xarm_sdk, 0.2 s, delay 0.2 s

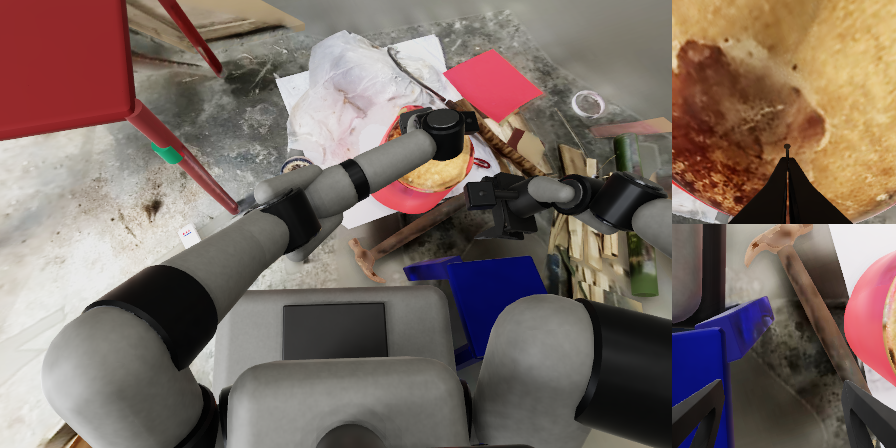R 298 -272 282, -1 40 -92, 100 3 1, 66. L 486 -189 214, 19 -13 -97, -97 -19 -16, 1. Camera 70 17 937, 32 -3 -95, -2 -100 3
right.set_servo_cartesian([297.8, -272.2, 281.6, 179.5, -23.7, 92.1])
right.set_gripper_position(623)
left.set_servo_cartesian([486.3, -189.2, 213.7, -170.6, -9.5, -80.7])
left.set_gripper_position(9)

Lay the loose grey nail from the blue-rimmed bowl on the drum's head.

right.set_servo_cartesian([297.8, -272.1, 281.5, 179.6, -23.7, 92.1])
right.set_gripper_position(617)
left.set_servo_cartesian([486.3, -196.0, 206.0, -170.2, -10.2, -81.7])
left.set_gripper_position(0)
